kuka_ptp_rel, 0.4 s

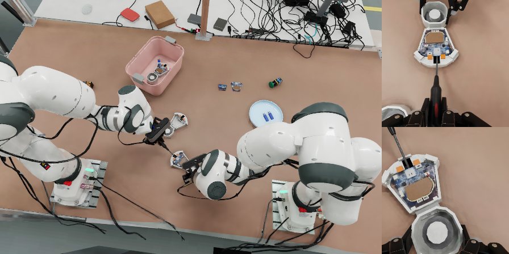R joints 83 22 0 -138 -86 159 132, 74 -31 12, 39 25 -89, 53 -85 0, 66. L joints -32 1 -27 -155 -54 155 112, 183 145 84, -22 -30 -93, -83 55 2, 21. Camera -184 -28 1122, 41 3 -91, 10 -99 2

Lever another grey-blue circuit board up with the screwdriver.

R: GRIP(26.3)
L: PTP_REL {A1 0.26, A2 1.83, A3 0.26, A4 0.08, A5 -1.38, A6 1.32, A7 2.41}
L: GRIP(0.0)
